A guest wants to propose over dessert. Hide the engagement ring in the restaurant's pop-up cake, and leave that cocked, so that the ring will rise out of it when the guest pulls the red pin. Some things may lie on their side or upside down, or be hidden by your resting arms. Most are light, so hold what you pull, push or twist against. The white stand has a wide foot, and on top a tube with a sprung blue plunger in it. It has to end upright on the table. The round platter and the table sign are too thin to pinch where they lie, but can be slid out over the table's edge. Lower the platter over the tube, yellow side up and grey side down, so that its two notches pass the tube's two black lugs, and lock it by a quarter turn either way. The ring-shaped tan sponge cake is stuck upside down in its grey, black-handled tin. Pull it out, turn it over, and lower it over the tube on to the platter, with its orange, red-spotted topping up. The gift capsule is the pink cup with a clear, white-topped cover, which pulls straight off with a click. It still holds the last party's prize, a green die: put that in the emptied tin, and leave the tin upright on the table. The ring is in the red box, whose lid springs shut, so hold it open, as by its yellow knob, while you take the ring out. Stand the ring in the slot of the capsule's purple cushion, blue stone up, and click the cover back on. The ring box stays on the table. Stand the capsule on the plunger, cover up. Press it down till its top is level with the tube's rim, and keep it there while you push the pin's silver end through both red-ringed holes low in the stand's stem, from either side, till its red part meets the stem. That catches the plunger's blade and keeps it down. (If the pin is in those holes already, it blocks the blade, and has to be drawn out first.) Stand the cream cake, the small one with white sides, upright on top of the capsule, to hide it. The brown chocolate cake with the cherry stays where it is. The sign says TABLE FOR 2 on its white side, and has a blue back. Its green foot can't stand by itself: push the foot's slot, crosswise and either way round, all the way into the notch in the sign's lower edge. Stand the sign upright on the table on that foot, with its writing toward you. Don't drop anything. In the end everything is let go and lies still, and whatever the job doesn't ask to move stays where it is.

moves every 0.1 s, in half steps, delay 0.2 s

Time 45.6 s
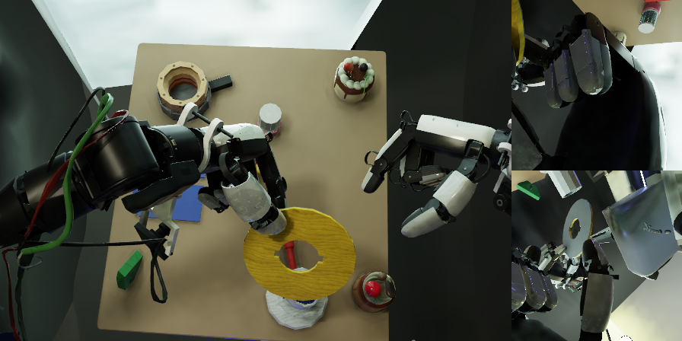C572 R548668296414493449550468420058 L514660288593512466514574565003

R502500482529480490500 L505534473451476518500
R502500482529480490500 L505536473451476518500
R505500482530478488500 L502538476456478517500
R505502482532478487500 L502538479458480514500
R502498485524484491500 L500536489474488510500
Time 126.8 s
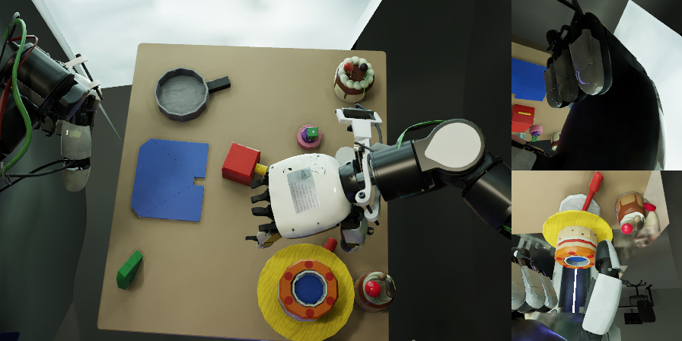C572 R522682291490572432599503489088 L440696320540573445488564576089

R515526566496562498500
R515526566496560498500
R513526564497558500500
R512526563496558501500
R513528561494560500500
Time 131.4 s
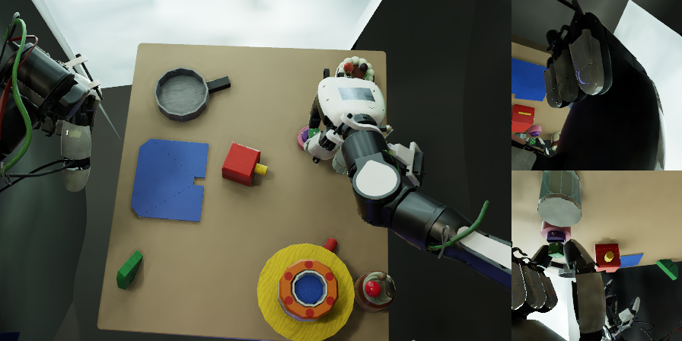C572 R529703336426566514482500402014 L440696320540573445488564576089

R369492551500518503490
R345496551499520501490
R334496548500520503490
R333496544501520501490
R336500538501522501490
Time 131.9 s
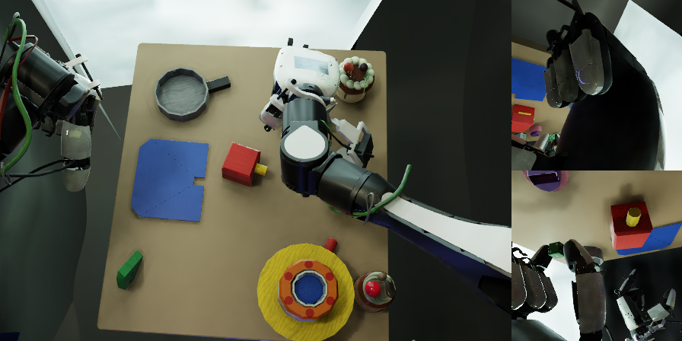C572 R503701349430566528462500408014 L440696320540573445488564576089

R356504527501520501490
R371506517503516503490
R411520504501508501490
R445534497
R475544496
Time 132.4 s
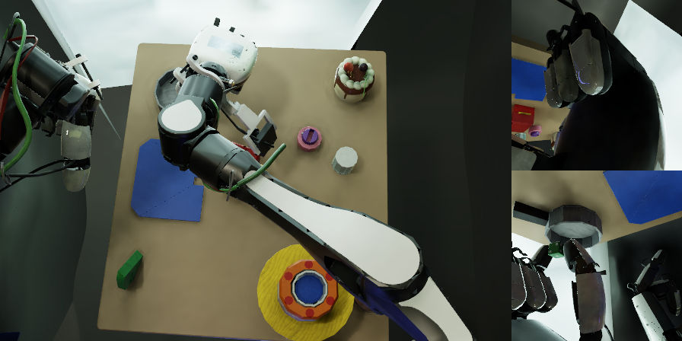C572 R479702356434565539450501413014 L440696320540573445488564576089

R497552497
R502534496
R500514497
R499502499
R496496501
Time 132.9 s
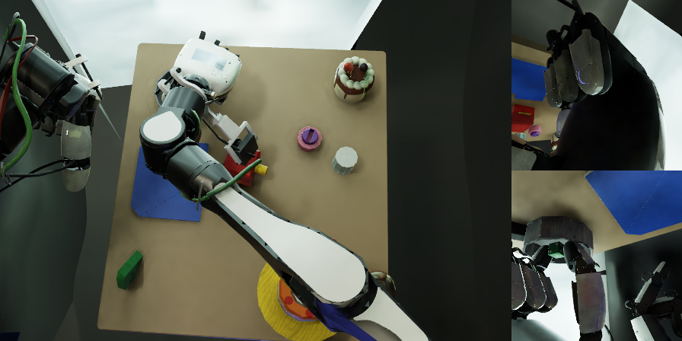C572 R477711355435566538449500414014 L440696320540573445488564576089

R499496501
R499496501
hold
hold
hold
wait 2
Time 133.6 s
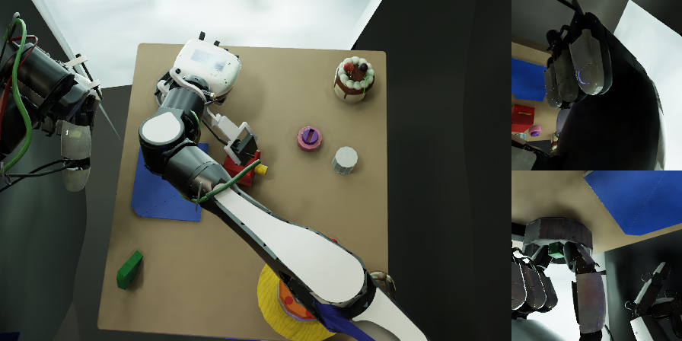C572 R477710355435565538449500414014 L440696320540573445488564576089

R499504501501502501490
R497508503
R498510504
R497512503500502500490
R497510500
R497508497
R499506496
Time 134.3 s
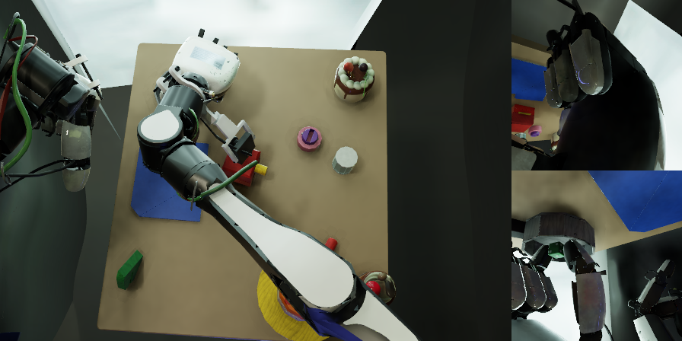C572 R476710357435564541448501415014 L440696320540573445488564576089

R500504497
R501504499
R501504499
R501504499
R501504499
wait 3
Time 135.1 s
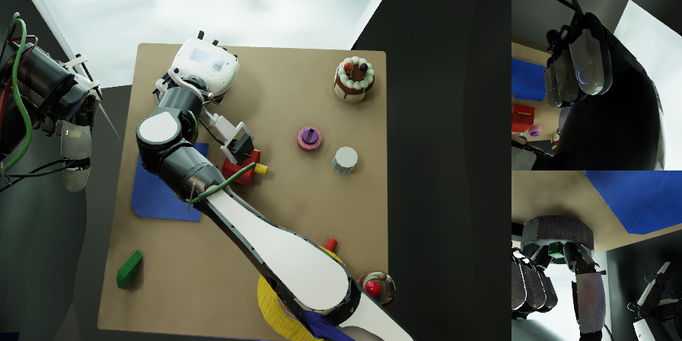C572 R476711356435564540448501415014 L440696320540573445488564576089

hold
R500500500500500500514 L500500500500500500460
R500500500500500500514 L500500500500500500460
R500500500500500500510 L500500500500500500460
R500500500500500500506 L500500500500500500469
R500500500500500500505 L500500500500500500481
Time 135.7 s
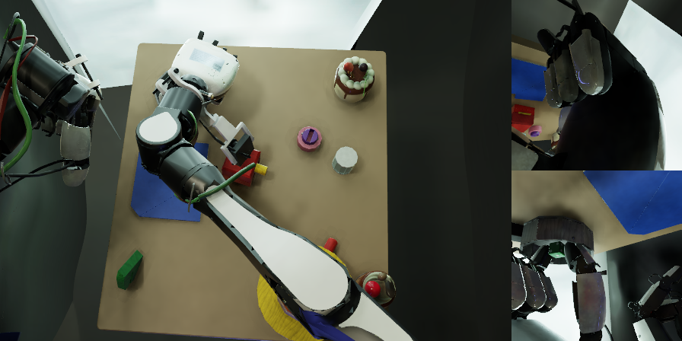C572 R476711356435564540448501415016 L440696320540573445488564576048

R500500500500500500505 L500500500500500500491
R500500500500500500505
R500500500500500500505
R500500500500500500505
R500500500500500500505
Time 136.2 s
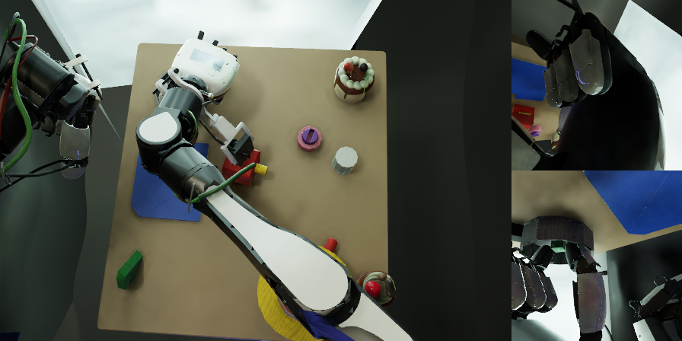C572 R476711356435564540448501415017 L440696320540573445488564576035

R500500500500500500505
R500500500500500500505
R500478500
R500454500
R501438501 L508500500501502501500
R505428509 L517500501
R534446513501502507500 L551498505503510503500
R558468512498504510500 L579494508507518504500
R610484507499506514500 L623488511513528505500
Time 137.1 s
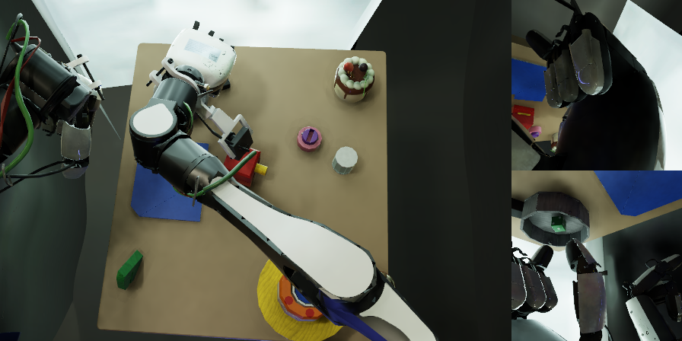C572 R475700356433563539449500414017 L440696321537575445487562577035

R649492501498508518500 L652486511517534506500
R676492489499508517500 L663486504517536509500
R686492483501510516500 L664488497517536509500
R681488468501510516500 L662490489518536511500
R675486462502512514500 L658490484521536511500
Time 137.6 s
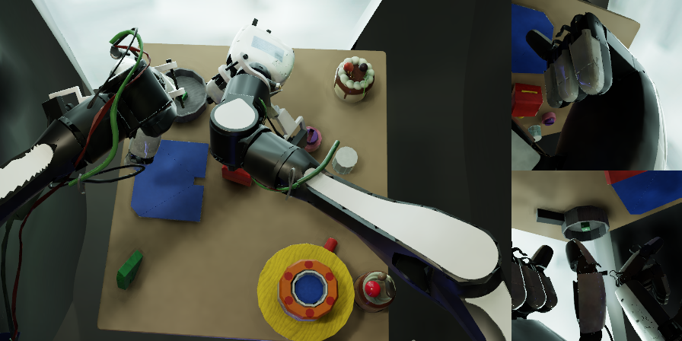C572 R504697352425551542446490416017 L473694324517586451502549587035

R670484457504514513500 L655496479522536509500
R669484455505518512500 L652500476522536509500
R667494462505520509500 L640520474524534511500
R664502468507520507500 L627540469524532511500
R641510484507516504500 L594556469518526511500
